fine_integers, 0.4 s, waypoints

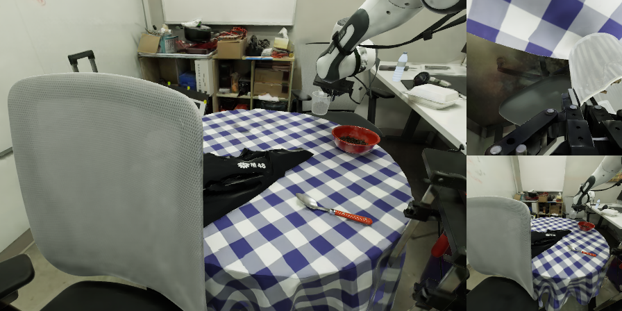R 470 -691 121, 5 -47 -88, 99 -10 10, 6. Camera 393 414 470, 38 -76 -53, -90 -44 0
47045,-69115,12064,20337,17987,-3999,594

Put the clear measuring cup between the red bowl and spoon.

46582,-68696,13668,20372,17981,-4099,0
